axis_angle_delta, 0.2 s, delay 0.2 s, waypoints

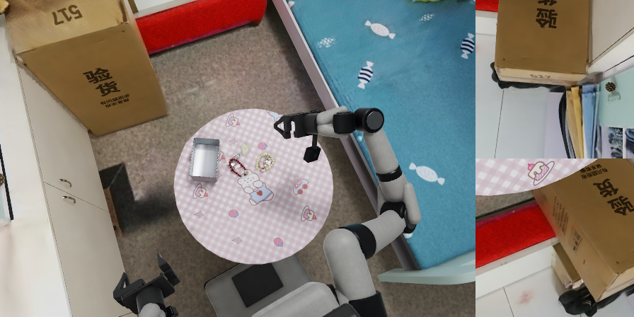R 467 -277 280, 56 33 -76, 8 89 45, 89. L 281 259 378, 78 -1 -62, -3 100 -4, 89. Camera 159 65 1291, 27 -15 -95, -48 -88 0

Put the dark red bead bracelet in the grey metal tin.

right position: 2.2 6.5 -3.3; rotation: -0.38 0.57 0.72 11.2; gripper: 8.9
